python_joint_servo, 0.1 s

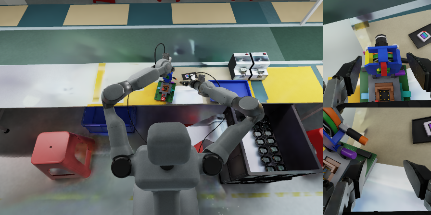R joints -131 -46 72 85 134 -10 1, 698 -167 90, 63 41 -66, 26 -91 -33, 52. L joints 131 79 -100 -67 -149 32 -46, 728 -38 220, 59 -12 -80, -22 -98 -1, 60. Camera -160 26 1257, 47 -1 -88, -2 -100 0
right.servo_j([-2.279, -0.806, 1.261, 1.482, 2.339, -0.168, 0.016])
right.gripper.move(0.052)
left.servo_j([2.283, 1.379, -1.741, -1.177, -2.596, 0.566, -0.807])
left.gripper.move(0.060)

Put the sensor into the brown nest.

right.servo_j([-2.294, -0.866, 1.246, 1.347, 2.299, -0.235, -0.030])
right.gripper.move(0.053)
